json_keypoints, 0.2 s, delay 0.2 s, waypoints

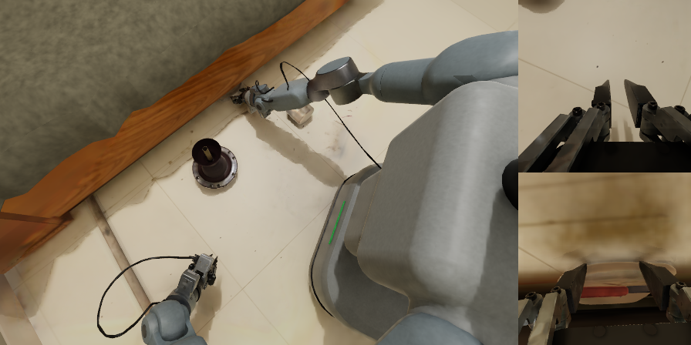R 647 -445 11, 69 -31 -65, 42 91 1, 60. L 380 272 160, 0 -50 -87, -100 0 0, 17. Camera 252 174 1056, 11 -27 -96, -92 -40 0
{"right": {"points": [563.6, -407.6, 89.4, 629.8, -481.3, 10.8, 663.2, -408.7, 11.5]}, "left": {"points": [379.6, 332.3, 264.1, 361.1, 272.4, 160.1, 398.0, 272.5, 160.0]}}

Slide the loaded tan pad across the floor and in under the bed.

{"right": {"points": [574.0, -417.2, 91.6, 639.1, -491.4, 12.6, 672.8, -419.3, 12.8]}, "left": {"points": [379.8, 332.2, 264.2, 360.5, 272.1, 160.4, 398.6, 272.1, 160.3]}}
